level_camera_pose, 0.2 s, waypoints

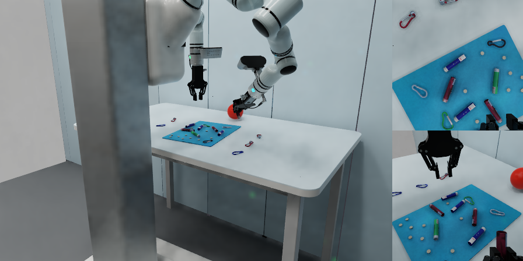R 159 253 1143, -33 62 72, 92 5 39, 12. L 6 229 1287, 1 100 0, -82 1 -57, 22. Camera 390, 0 28 96, 100 1 0
R540563536467562572592505539012 L502557572501600500418501443022

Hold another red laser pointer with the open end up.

R553572529476592531578499562000 L485577577500600500460500408022
